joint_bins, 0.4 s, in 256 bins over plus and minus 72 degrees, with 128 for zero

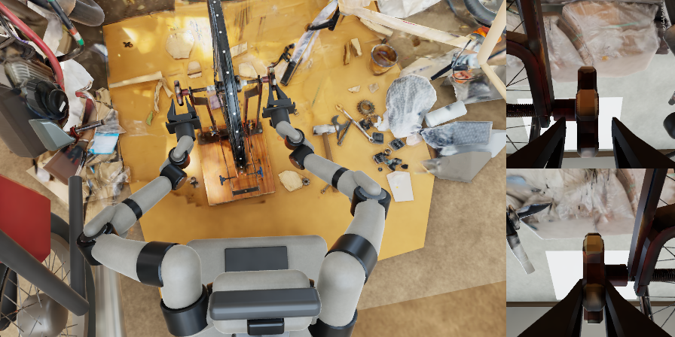R joints -50 27 -76 -71 -122 37 -35, 644 -65 358, 98 17 9, -17 99 0, 16. L joints -37 54 -61 -101 -128 26 -50, 592 231 362, 98 19 1, -19 98 0, 38. Camera 23 24 1359, 32 -2 -95, -2 -100 1

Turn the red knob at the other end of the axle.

110 138 127 110 159 90 132 26 122 127 121 132 131 132 127 108
